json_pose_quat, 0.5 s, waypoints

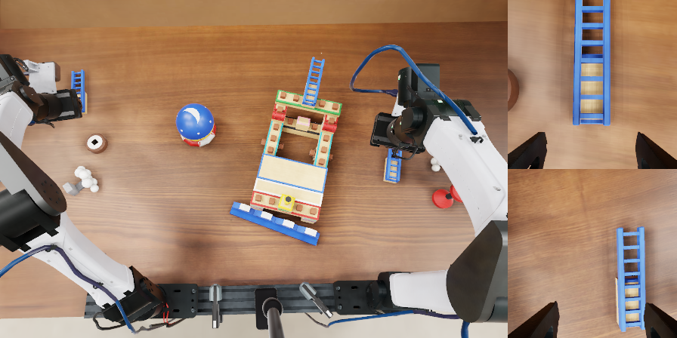R 344 -290 115, 28 -17 -95, -26 -96 10, 56. L 463 487 65, 49 7 -87, 14 -99 0, 55. Camera 61 29 780, 30 -1 -95, -2 -100 0
{"right": {"position": [0.344, -0.290, 0.115], "rotation": [0.069, 0.979, -0.124, 0.150], "gripper": 0.056}, "left": {"position": [0.463, 0.487, 0.065], "rotation": [0.020, -0.964, -0.070, -0.256], "gripper": 0.055}}

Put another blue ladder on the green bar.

{"right": {"position": [0.272, -0.325, 0.069], "rotation": [0.014, 0.990, -0.112, 0.083]}, "left": {"rotation": [0.019, -0.964, -0.070, -0.256]}}
